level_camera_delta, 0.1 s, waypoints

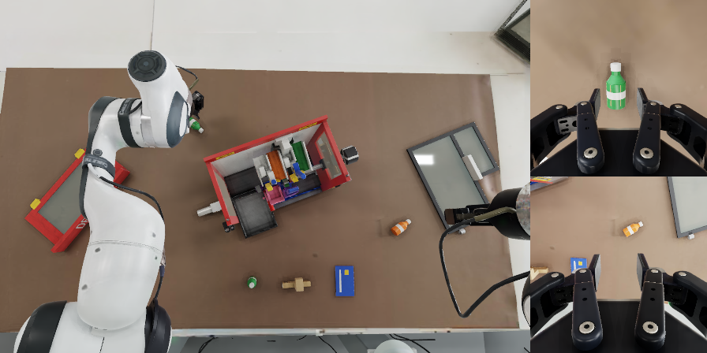R 381 549 7, 0 100 0, 100 0 7, 40. L -206 842 288, 0 100 3, -64 2 -77, 46. Camera 890, 2 99 14, 100 -2 0

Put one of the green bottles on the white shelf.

R500499500499501500499 L502517504502500500500
